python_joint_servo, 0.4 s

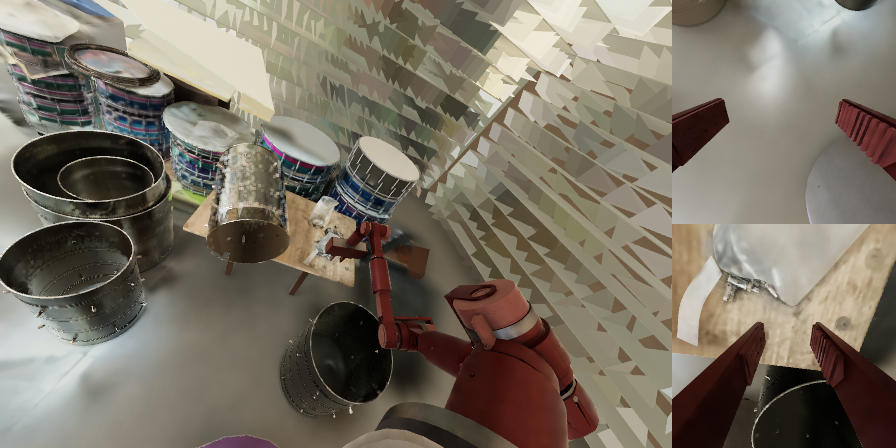R joints 139 -61 -58 -70 11 87 0, 506 -752 69, 11 -19 -98, -61 -79 8, 40. L joints 74 91 -77 -83 9 46 -16, 375 380 -107, 35 -3 -94, -1 -100 3, 92. Base. Head -48 55. Camera 280 -36 854, 32 -70 -63, -61 -67 43
right.servo_j([2.434, -1.062, -1.019, -1.223, 0.186, 1.523, -0.001])
right.gripper.move(0.040)
left.servo_j([1.287, 1.580, -1.351, -1.454, 0.161, 0.795, -0.281])
left.gripper.move(0.092)
base.move(0.000, 0.000, 0.000)
head.move(-0.837, 0.959)

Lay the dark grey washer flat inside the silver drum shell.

right.servo_j([2.513, -0.950, -0.935, -0.912, 0.218, 1.523, -0.084])
right.gripper.move(0.041)
head.move(-0.834, 0.959)
